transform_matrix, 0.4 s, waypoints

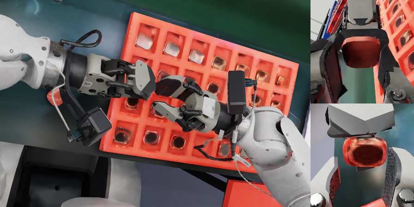R 277 -4 145, 12 99 -8, 85 -14 -50, 39. L 281 26 142, 0 -100 0, -50 0 -87, 29. Camera 254 252 709, 1 -41 -91, 22 -89 40
right matrix: 0.508 0.853 0.120 0.277 0.007 -0.143 0.990 -0.004 0.861 -0.502 -0.079 0.145; gripper: 0.039
left matrix: -0.867 -0.498 0.005 0.281 -0.003 -0.004 -1.000 0.026 0.498 -0.867 0.002 0.142; gripper: 0.029

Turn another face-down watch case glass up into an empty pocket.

right matrix: 0.514 0.850 0.114 0.278 0.016 -0.142 0.990 0.008 0.858 -0.507 -0.086 0.144
left matrix: -0.868 -0.497 0.004 0.281 -0.003 -0.003 -1.000 0.026 0.497 -0.868 0.001 0.142; gripper: 0.017
